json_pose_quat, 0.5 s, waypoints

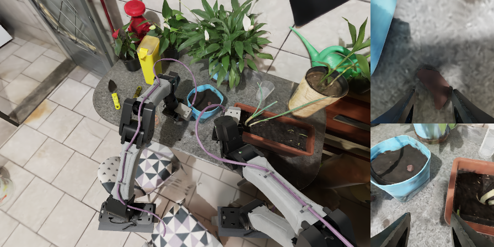R 331 -138 181, 81 -9 -58, -11 -99 1, 42. L 443 59 17, -12 -27 -96, -89 45 -1, 37. Camera -15 14 832, 46 1 -89, 4 -100 1
{"right": {"position": [0.331, -0.138, 0.181], "rotation": [0.029, 0.888, -0.045, 0.458], "gripper": 0.042}, "left": {"position": [0.443, 0.059, 0.017], "rotation": [0.122, 0.518, -0.842, 0.084], "gripper": 0.037}}

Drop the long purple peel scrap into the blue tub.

{"right": {"rotation": [0.029, 0.888, -0.045, 0.456]}, "left": {"position": [0.440, 0.057, 0.014], "rotation": [0.125, 0.522, -0.840, 0.080]}}
